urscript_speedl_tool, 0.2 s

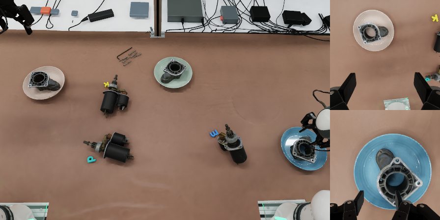R 603 836 317, 0 100 0, 38 0 -92, 58. L -510 592 615, -3 99 -14, 98 1 -18, 88. Camera 951, 3 89 46, 100 -3 0

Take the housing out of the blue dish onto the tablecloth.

speedl(in_tool([-0.001, 0.000, 0.004, 0.00, 0.00, 0.00]), a=5) # right
rq_move(87) # right
speedl(in_tool([0.000, 0.000, 0.000, 0.00, 0.00, 0.00]), a=5) # left
rq_move(0) # left
